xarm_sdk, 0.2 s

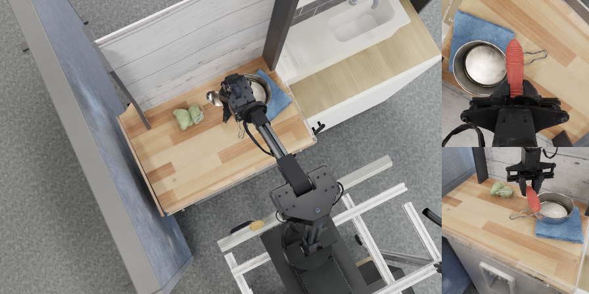R 343 -6 75, 1 1 -100, -56 83 0, 21. Camera 128 138 1053, 15 -7 -99, -46 -89 0
arm.set_servo_cartesian([343.1, -6.0, 74.9, -179.9, 0.9, -145.8])
arm.set_gripper_position(312)

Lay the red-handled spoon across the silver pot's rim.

arm.set_servo_cartesian([350.1, -36.6, 72.9, -180.2, 0.4, -146.9])
arm.set_gripper_position(0)
